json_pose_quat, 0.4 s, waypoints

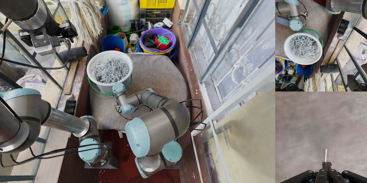R 329 73 30, -1 0 -100, -95 32 0, 3. L 275 237 718, 47 16 -87, -34 94 0, 87. Camera -135 -47 1064, 52 1 -86, 1 -100 -1
{"right": {"position": [0.329, 0.073, 0.030], "rotation": [0.004, 0.582, -0.813, 0.000], "gripper": 0.003}, "left": {"position": [0.275, 0.237, 0.718], "rotation": [0.253, -0.166, 0.952, 0.041], "gripper": 0.087}}

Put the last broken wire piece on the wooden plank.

{"right": {"position": [0.303, 0.071, 0.096], "rotation": [0.001, 0.587, -0.809, 0.000], "gripper": 0.000}}
